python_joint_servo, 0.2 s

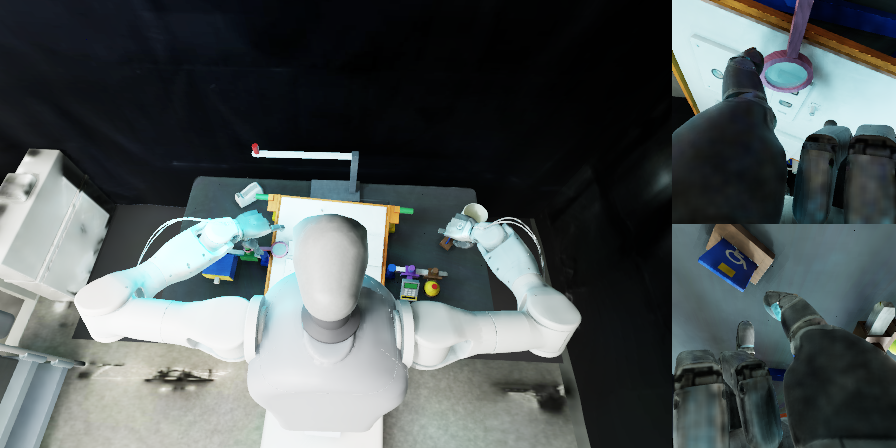R joints 79 -85 -5 89 -140 -17 31, 413 -420 103, 28 -14 -95, -71 -70 -10, 24, tips -45 -80 198, -43 -112 198, -24 -78 97, -3 -79 92, 16 -86 81. L joints 94 -85 -18 119 -122 1 15, 361 224 166, 14 -10 -99, 79 -59 17, 87, tips -58 51 196, -58 154 196, -24 80 99, -4 81 93, 14 86 82. Camera -173 -13 1281, 47 1 -88, 2 -100 1
right.servo_j([1.378, -1.481, -0.084, 1.553, -2.444, -0.297, 0.549])
right.gripper.move(0.024)
right.move_thumb(-0.045, -0.080, 0.198)
right.move_index(-0.043, -0.112, 0.198)
right.move_middle(-0.024, -0.078, 0.097)
right.move_ring(-0.003, -0.079, 0.092)
right.move_little(0.016, -0.086, 0.081)
left.servo_j([1.633, -1.484, -0.322, 2.081, -2.137, 0.010, 0.255])
left.gripper.move(0.087)
left.move_thumb(-0.058, 0.051, 0.196)
left.move_index(-0.058, 0.154, 0.196)
left.move_middle(-0.024, 0.080, 0.099)
left.move_ring(-0.004, 0.081, 0.093)
left.move_little(0.014, 0.086, 0.082)

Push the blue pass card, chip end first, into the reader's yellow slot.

right.servo_j([1.380, -1.392, -0.084, 1.407, -2.481, -0.362, 0.578])
right.gripper.move(0.026)
right.move_thumb(-0.045, -0.081, 0.198)
left.gripper.move(0.090)
left.move_index(-0.058, 0.153, 0.196)
